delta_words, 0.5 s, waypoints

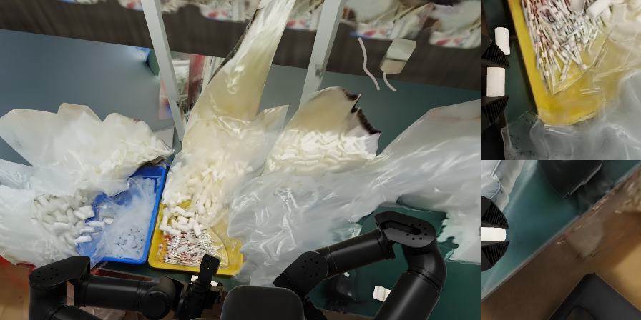R 184 1195 185, 21 96 16, -76 26 -59, 13. L -87 1184 203, 15 91 38, 93 0 -36, 32. Camera 1252, 0 87 49, 100 0 0

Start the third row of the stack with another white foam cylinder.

R left 1 up 58 tipaway 0 close 1 L right 0 tipaway 0 close 1
